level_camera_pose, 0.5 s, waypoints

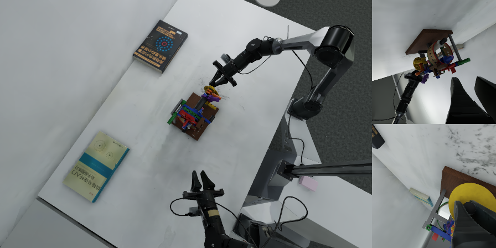R 121 785 398, -69 61 -38, 71 48 -52, 13. L 44 699 -2, -21 47 86, -93 -36 -3, 27. Camera 876, 0 97 26, 100 0 0
R530696350431561462571548448013 L511675249479547586407464497027

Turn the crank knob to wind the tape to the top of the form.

R535697344434561456575548454000 L511675249481547586407464499027
